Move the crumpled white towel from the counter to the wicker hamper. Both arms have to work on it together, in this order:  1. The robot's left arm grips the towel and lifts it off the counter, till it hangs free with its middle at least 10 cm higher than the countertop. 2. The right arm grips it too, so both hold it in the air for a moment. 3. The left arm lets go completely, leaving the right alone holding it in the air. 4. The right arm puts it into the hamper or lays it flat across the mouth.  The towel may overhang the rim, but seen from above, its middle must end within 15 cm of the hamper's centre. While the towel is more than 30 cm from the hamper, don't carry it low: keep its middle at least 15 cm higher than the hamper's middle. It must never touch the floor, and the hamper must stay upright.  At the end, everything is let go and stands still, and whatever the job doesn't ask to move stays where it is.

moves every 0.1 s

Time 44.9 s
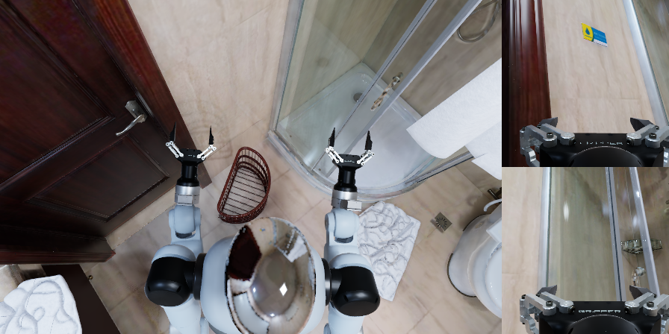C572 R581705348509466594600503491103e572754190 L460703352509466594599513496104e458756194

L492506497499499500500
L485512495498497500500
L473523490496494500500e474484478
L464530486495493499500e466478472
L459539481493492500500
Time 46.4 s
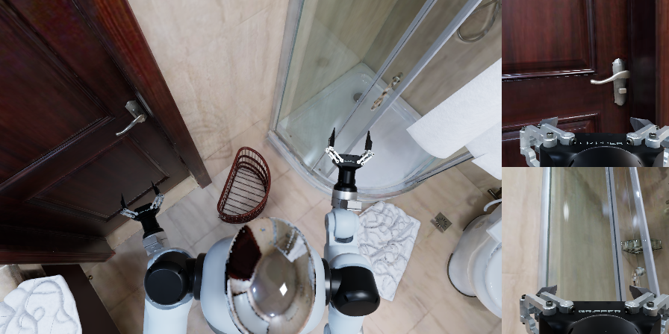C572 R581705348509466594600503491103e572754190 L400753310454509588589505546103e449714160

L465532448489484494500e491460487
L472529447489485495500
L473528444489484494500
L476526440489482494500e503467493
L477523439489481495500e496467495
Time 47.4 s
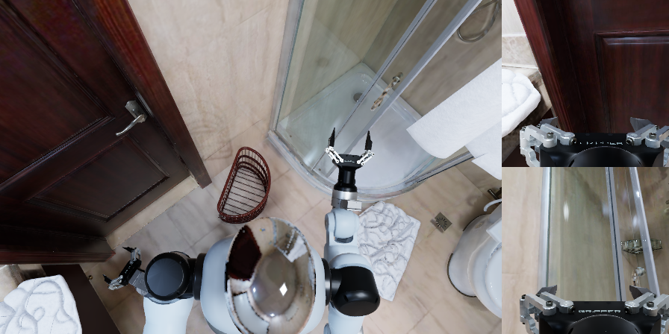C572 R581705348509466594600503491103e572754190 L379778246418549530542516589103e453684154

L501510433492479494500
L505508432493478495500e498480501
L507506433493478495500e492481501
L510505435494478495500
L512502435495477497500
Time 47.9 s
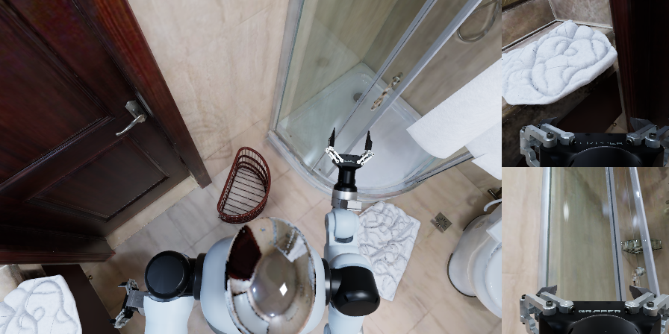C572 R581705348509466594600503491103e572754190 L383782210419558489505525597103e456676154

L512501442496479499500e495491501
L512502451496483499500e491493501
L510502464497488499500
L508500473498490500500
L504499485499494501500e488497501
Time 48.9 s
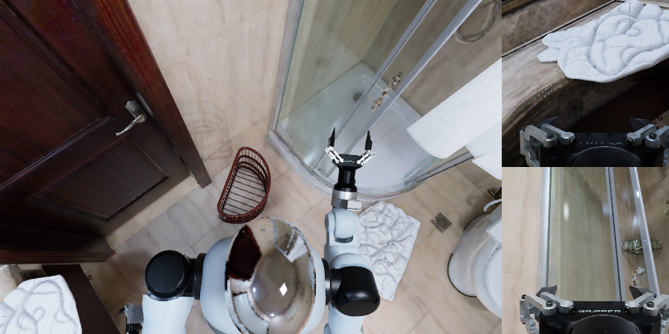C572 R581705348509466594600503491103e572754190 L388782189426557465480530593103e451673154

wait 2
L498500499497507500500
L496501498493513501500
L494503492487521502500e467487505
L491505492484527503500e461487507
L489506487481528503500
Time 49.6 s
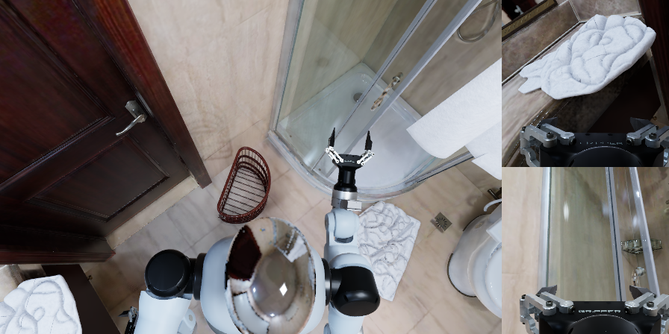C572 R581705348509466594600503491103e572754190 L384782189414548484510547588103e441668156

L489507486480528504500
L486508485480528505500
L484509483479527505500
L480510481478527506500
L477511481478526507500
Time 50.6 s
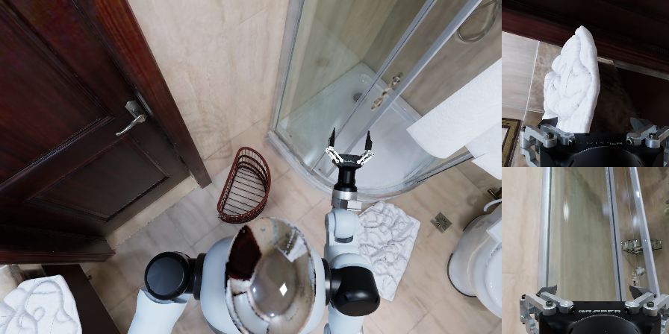C572 R581705348509466594600503491103e572754190 L357793174409525534529595509103e430684158

L452510497489503522500
L457506507495501516500
L462502506498501509500
L470499503498500505500e501515503
L478500503e505511501
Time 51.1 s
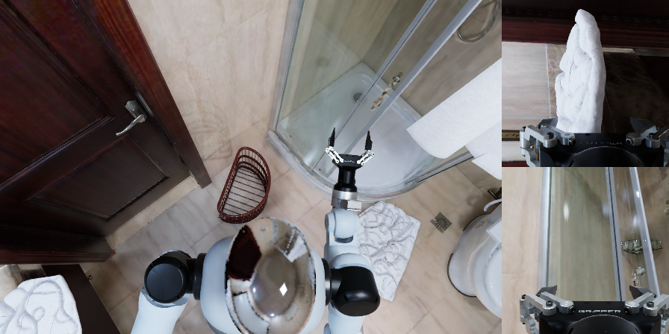C572 R581705348509466594600503491103e572754190 L338795176407509535510600501103e430701160

L489499500
L496499501
L500501501
hold
L502498502500501501460
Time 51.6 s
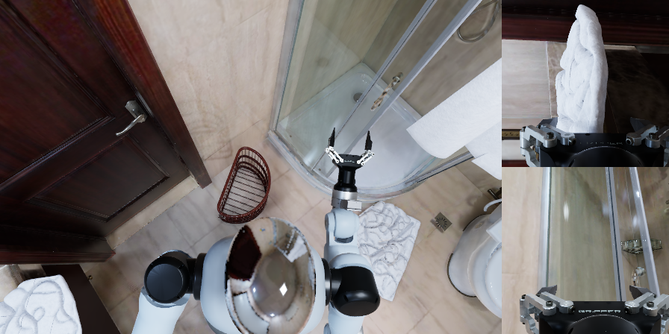C572 R581705348509466594600503491103e572754190 L337794176407508535509600501099e431701160

L504496502500501501460
L506495500501500501460
L507494500500500501460
L507495500500500501460e511498496
L506494500500500501460e512498496
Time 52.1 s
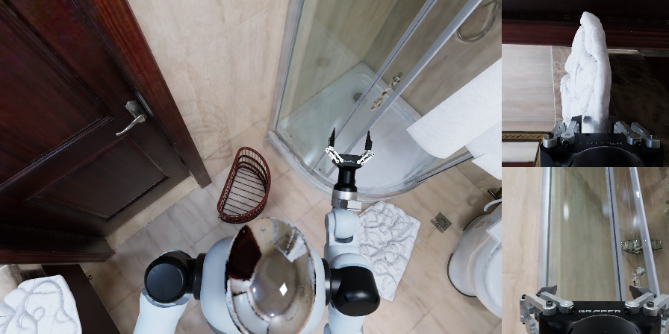C572 R581705348509466594600503491103e572754190 L340792177407506536507600501029e433700159

L503496499500500501465
L500498501500500500478
L500500500500500500481
L500500500500500500481
L500499499500500500481
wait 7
R500500500500500500494 L497496499500500500504
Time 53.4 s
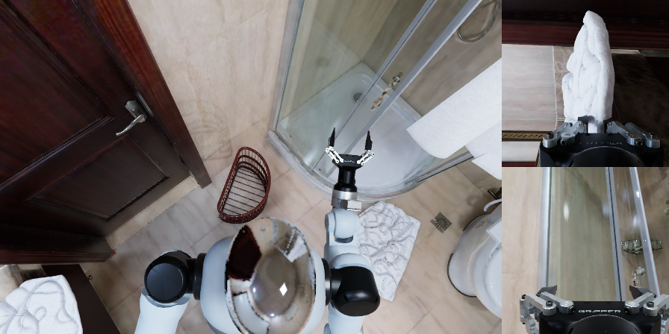C572 R581705348509466594600503491103e573754190 L340791176407506536507600501019e434699158

R500500500500500500494 L494491498
R500500500500500500487e528494499 L489484497
R500500500500500500487e537491499 L485479498
R497501500500499499489 L481471498
R500501500500500500495 L480467497
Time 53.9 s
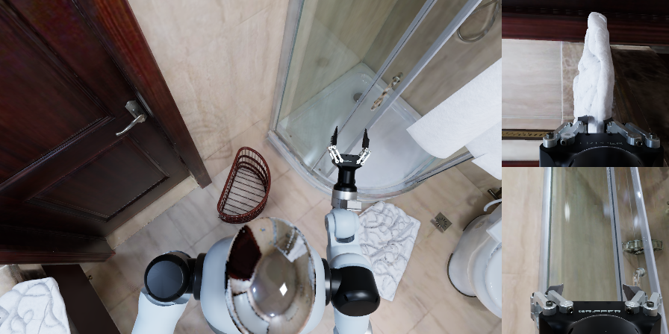C572 R581704348509466593600502492086e580753190 L334781175407506536507600502019e432690158

Re527492501 L475459495e496468499
Re533491501 L472453493e496464500
R498500500 L468444490
L468442491
L469439496
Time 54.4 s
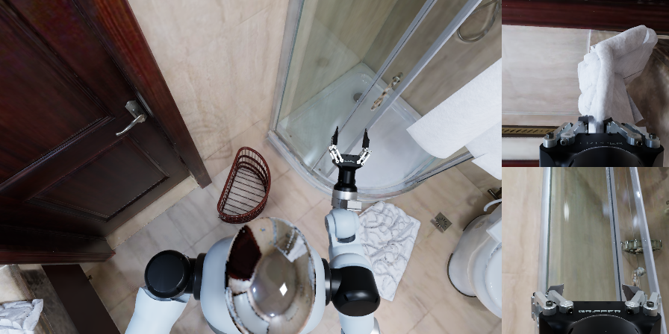C572 R581705348509466594600502491085e586751190 L319755172407506536508600502018e430671159

Re518494502 L471438499
Re517494502 L475439503499501501504
L479441507e514465506
L487447512499504500500e522473502
L493450515500506500500
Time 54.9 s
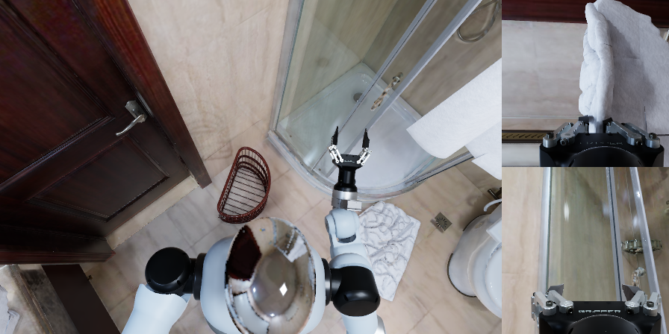C572 R581705348509466594600502491085e589750191 L309726175408507540508600500017e434652162

L499458522500509499500
L504462526500510500500e533499493
L511469532500511500500e530502494
L516475538500513499500
L522486546500515497500
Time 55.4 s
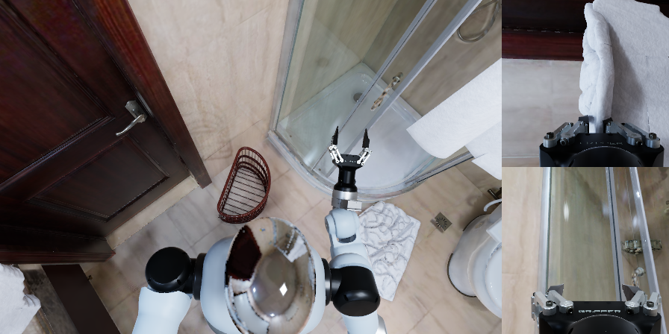C572 R581705348509466594600503491085e590750191 L315711191419510558511599497017e447650161

L525491549499516497500e514502498
Re506498501 L528498553499516497500
Re506498501 L529502556499516497500
L531507559498515495500
L530507559498513495500
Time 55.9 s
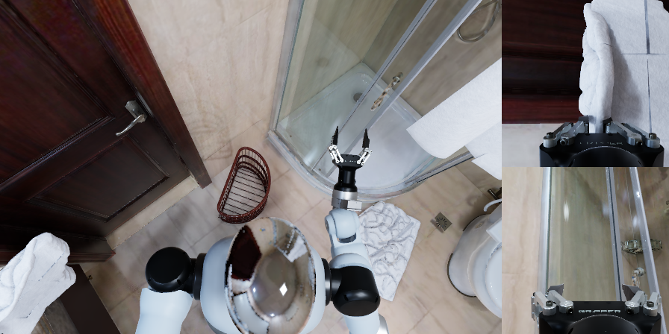C572 R581705348509466594600502491085e592749191 L329713219439519577517598489017e451649160

L532509560498512495500
L533510562497511495500
L533512560496510495500e506506497
L534513560497509495500e503507497
L536514559497509496500
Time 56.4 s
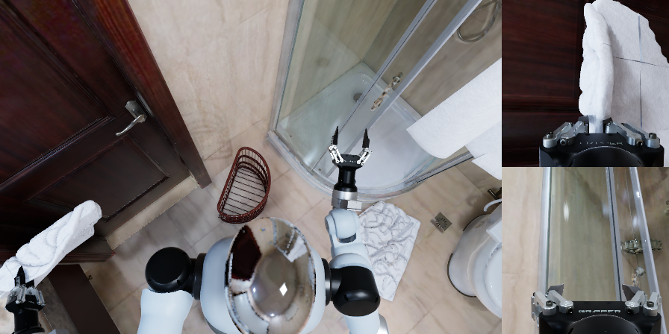C572 R581705348509466594600503491085e592749191 L346720248456530585523595479017e453651160

L538516558496509495500
L541520556496509495500e496516494
L542521554496509496500e495526491
L543521552498509496500
L544522551497510496500
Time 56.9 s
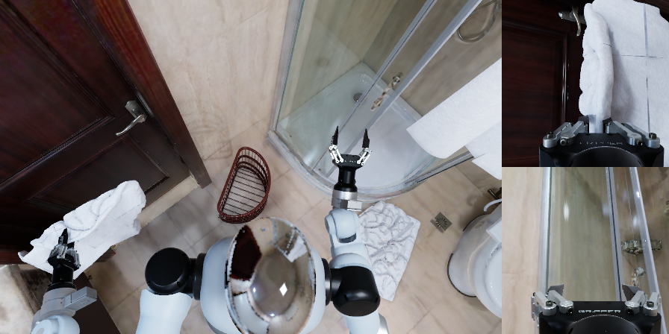C572 R581705348509466594600503491085e592749191 L366731275472540587526591467017e448657158

L546527547497510496500e484533493
L547528545497510497504e485544491
R495501502499499497500 L547525545499509497500
R490501504499498493500 L550527543498510497500
R483502507498497488500 L551528540498509497500e471534503
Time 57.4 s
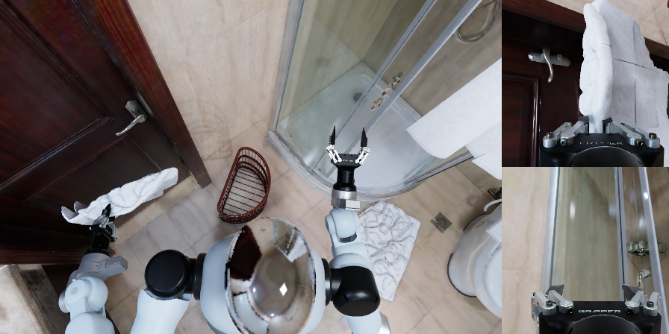C572 R578705349505466594600495493085e595748192 L389747296489548587524587456016e435671158

R478505510497496484500 L552528538498509498500e469538505
R473508511496494481500 L554526538499508498500
R470511512495493478500 L555526536498508497500
R470515512494494477500 L557525534498507497500
R471518512493494478500 L558523533498507498500
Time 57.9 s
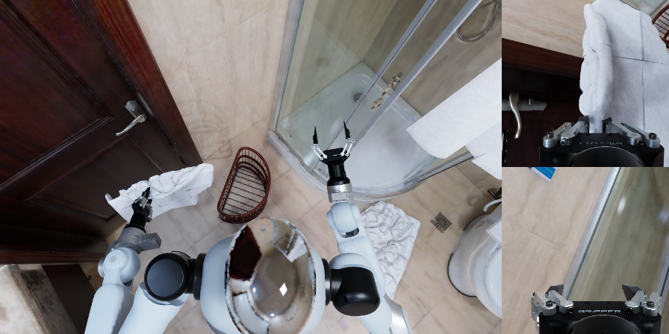C572 R565709354486475596593462504085e606746198 L413761311500552585520584449016e418687163

R471524511491494479500 L560521533498506497500
R472529510490495479500 L560519533497506497500
R473529506491494479500 L561517533497505498500
R475527503492493479500 L562514533498504498500e468563557
R478525500492491479500 L563511533498504498500e483571561
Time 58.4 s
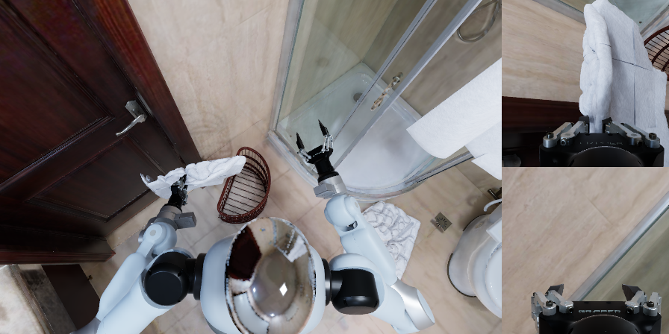C572 R550726358469504595567430525085e621739212 L445774328509559581518579441016e398716188

R479522497492489480500 L561508535498503498500
R482519495492489481500 L560505537498502498500
R482518494492488481500 L560503537498502499500e540580558
R482519495493487481500 L560500538499502498500e569581548
R482520497493488481500 L561498538498501497500
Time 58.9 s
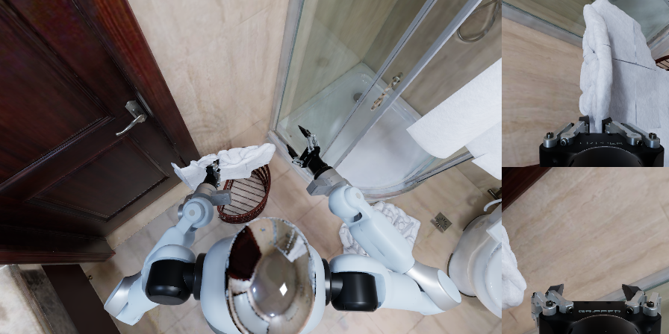C572 R539738355455532583531418548085e633729227 L475777345512563577517575436016e412753218

R481525500492489481500e505498542 L555498535
R479526502493488481500e498505546 L550495534499500499500e561534547
R476530506493489481500 L543498527497500499500e557524537
R475533509493489481500 L538496525
R475529510493490484500 L530496520499500499500
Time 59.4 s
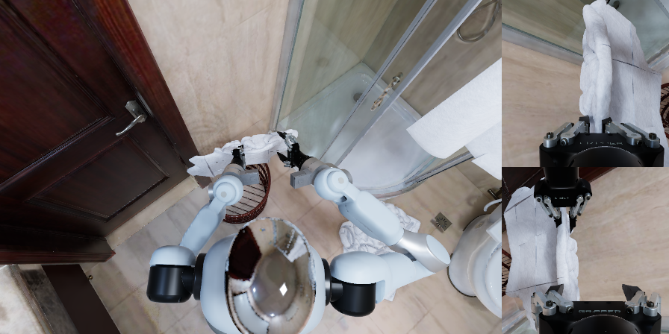C572 R527755355455559567490423563085e631731251 L498776359514565574519572433016e439768239

R479526511494492486500e476515545 L525496517498500499500e542507516
R484519509496494490500e478515531 L518496514e542506507
R487515506497495493500 L514497510
R494508505499498496500 L505498506
R497502503 L502497503
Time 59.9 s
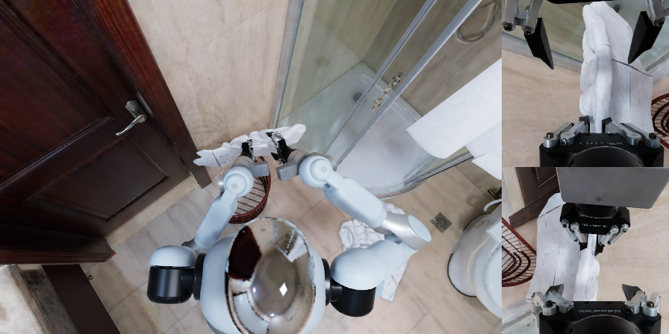C572 R521763358459569559474429565085e624735265 L505775364514567573519571432015e451770243

L501498502
L501498502
L501498501
L501497501
L500498501
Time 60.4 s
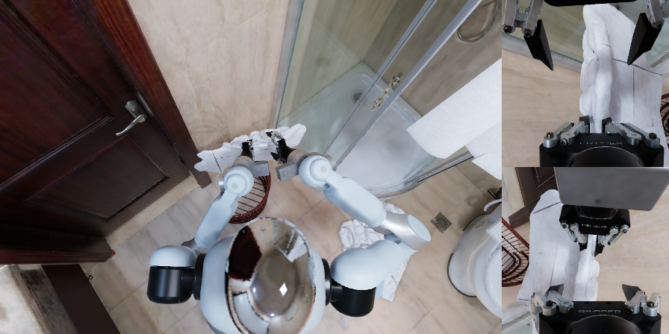C572 R521763358459569559474429565085e624735265 L505775364514567573519571432015e451770244

L500499501500500500504
hold
hold
hold
hold
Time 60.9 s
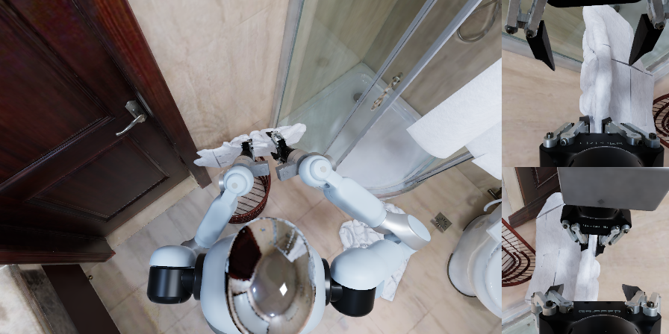C572 R521763358459569559474429565085e624735265 L505775364514567573519571432015e451770244

hold
hold
hold
hold
hold
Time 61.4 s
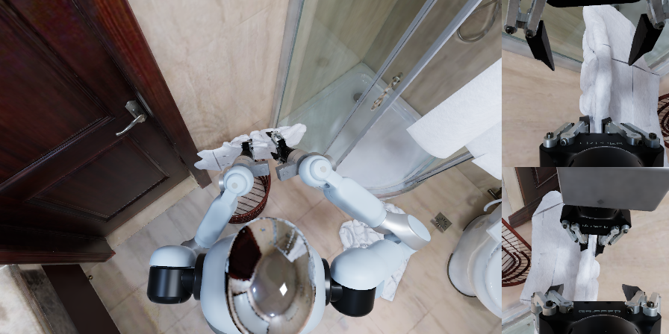C572 R521763358459569559474429565085e624735265 L505775364514567573519571432015e451770244

hold
hold
hold
hold
hold
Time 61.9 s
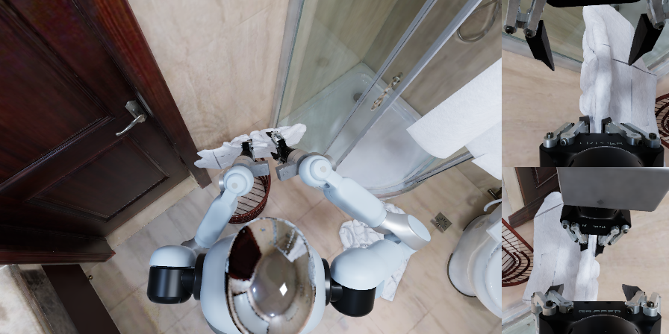C572 R521763358459569559474429565085e624735265 L505775364514567573519571432015e451770244

hold
hold
hold
hold
R498507504498502504500
R496514509497504507500
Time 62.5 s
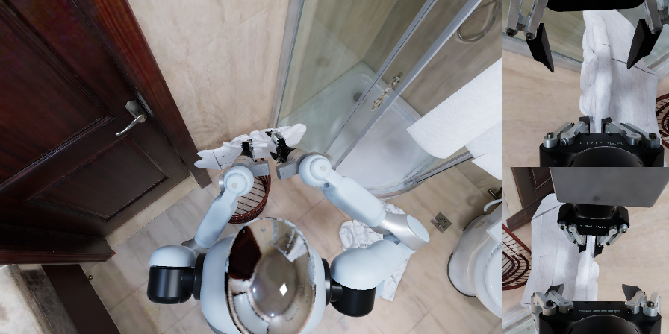C572 R520764359457568559478429566085e622737265 L505775364514567573519571432015e451770244

R493523515498503504500
R488527519e478521502
R487524516e478520503
R490519513
R496509508
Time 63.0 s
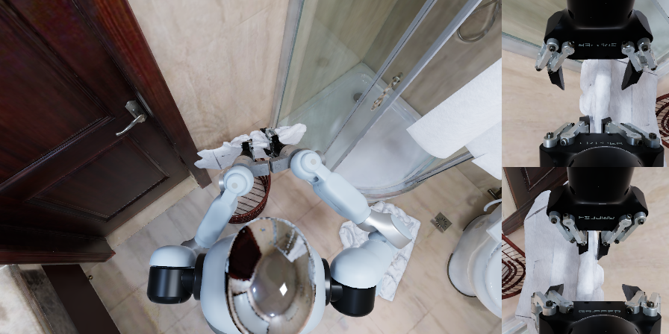C572 R515774367457568559481429568085e615744266 L505775364514567573519571432015e451770244

R499503502
hold
hold
R500499500500500500460
R501498499500500500460
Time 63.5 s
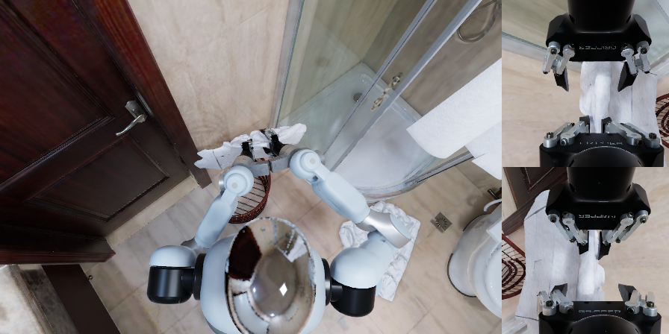C572 R515775367457568559481429568065e614744266 L505775364514567573519571432015e451770244

R501497498500500500460
R502497498500500500460
R503498499500500500460e497506493
R503498499500500500468e495507493
R501499499500500501482
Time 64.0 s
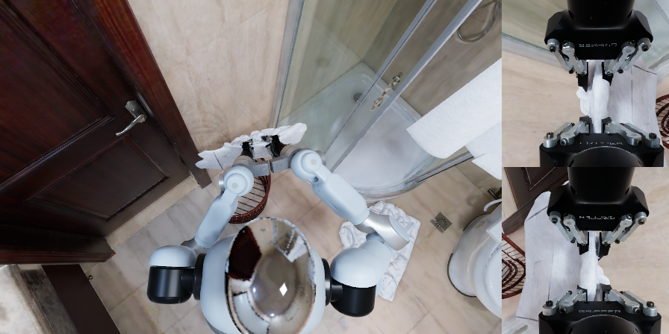C572 R515774367457568559480429568018e613746265 L505775364514567573519571432014e451770244

R500499499500500501483
R500499500500500500483
hold
hold
hold
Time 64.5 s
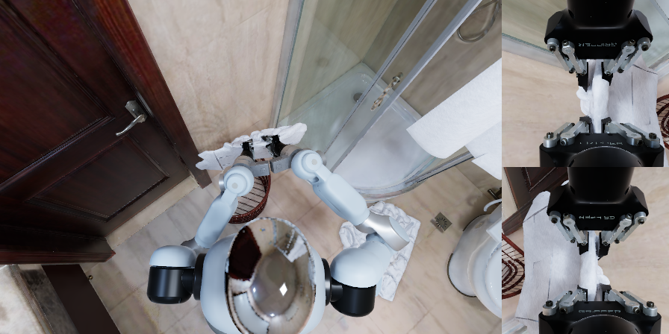C572 R515774367457568559480429568017e613746264 L505775364514567573519571432014e451770244

hold
L499500500500500500504
hold
R500500500500500500504 L499500500500500500540
L499500500500500500540
